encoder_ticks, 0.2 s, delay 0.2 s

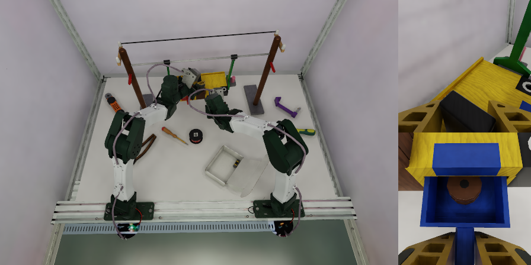R joints 37 108 72 -6 24 21, 445 -61 114, 79 7 -61, 9 -100 0, 13. L joints -24 119 81 30 21 11, 529 7 202, 70 -71 -13, -72 -68 -13, 37. Camera -172 10 950, 50 0 -87, -1 -100 -1
2465,3277,2869,1978,2324,2283,13,1778,3407,2967,2393,2290,2172,37

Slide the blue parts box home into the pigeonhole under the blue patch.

2459,3280,2875,1970,2323,2283,0,1779,3408,2967,2414,2308,2179,0
